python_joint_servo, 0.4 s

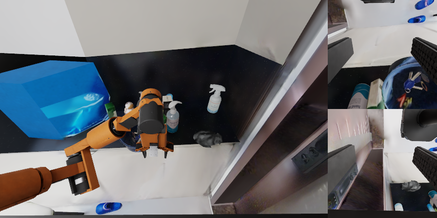R joints 81 109 -113 -117 22 -66 -31, 168 -472 397, -3 0 -100, 0 100 0, 73. L joints -128 -108 158 -101 -32 127 94, 372 31 125, 7 0 -100, 2 100 0, 72. Torso joints 30. Base. Camera 57 2 701, 71 -1 -70, -1 -100 1
right.servo_j([1.421, 1.895, -1.970, -2.037, 0.382, -1.147, -0.548])
right.gripper.move(0.073)
left.servo_j([-2.241, -1.891, 2.752, -1.761, -0.559, 2.211, 1.644])
left.gripper.move(0.072)
torso.move(0.030)
base.move(0.000, 0.000, 0.000)

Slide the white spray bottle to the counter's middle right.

base.move(0.018, 0.006, 0.015)
